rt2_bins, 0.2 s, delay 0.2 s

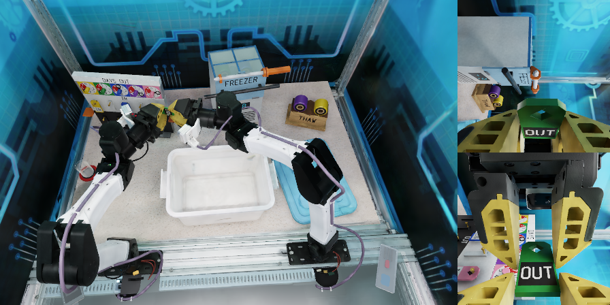R 374 141 301, 27 96 -1, 0 1 100, 29. L 379 175 300, 81 -59 1, 0 1 100, 30. Camera -183 2 945, 53 -3 -85, -5 -100 0

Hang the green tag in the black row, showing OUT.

0 128 128 128 128 128 128 52 128 128 128 128 128 128 189
